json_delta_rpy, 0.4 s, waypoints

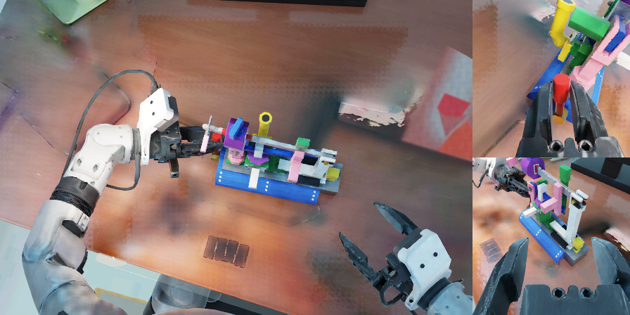R 229 -135 182, 54 77 -34, 82 -58 0, 60. L 318 98 59, 37 -90 -25, -82 -44 36, 16. Camera 97 3 961, 22 6 -97, 26 -96 0

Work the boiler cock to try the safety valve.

{"right": {"grip": 0.72}, "left": {"position": {"x": 11.4, "y": 1.6, "z": -3.0}, "rotation": {"roll": -3.3, "pitch": 8.9, "yaw": 3.3}, "grip": 0.15}}
